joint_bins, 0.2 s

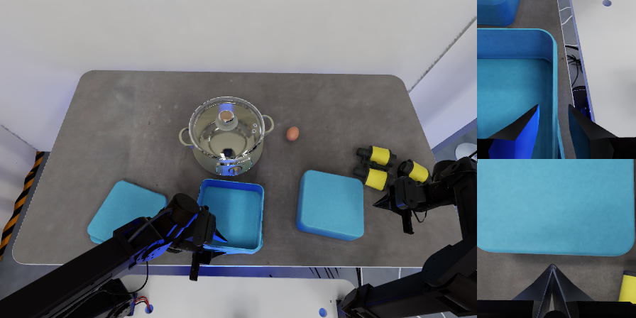R joints -33 101 78 -79 -26 -117, 270 -396 107, 7 46 -88, 99 -16 -1, 0. L joints -43 67 41 -30 33 41, 141 43 121, -5 -71 -70, -100 7 0, 27. Camera 50 11 795, 46 0 -89, 3 -100 2

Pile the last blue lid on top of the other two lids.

128 128 128 128 128 128 0 128 128 129 127 128 128 80
